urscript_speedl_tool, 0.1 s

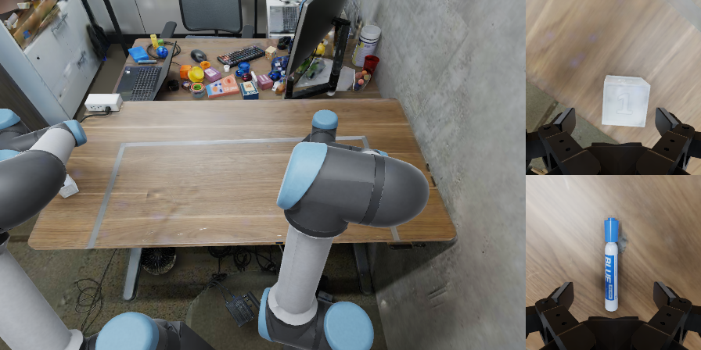R 220 931 633, 8 99 -7, 64 1 77, 85. L -729 908 615, 0 100 0, 63 0 -78, 85. Camera 985, 1 82 57, 100 -2 0

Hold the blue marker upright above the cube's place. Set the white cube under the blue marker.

speedl(in_tool([0.006, -0.001, 0.042, 0.00, 0.00, 0.00]), a=5) # right
rq_move(105) # right
speedl(in_tool([0.008, 0.019, 0.049, 0.00, 0.00, 0.17]), a=5) # left
rq_move(30) # left
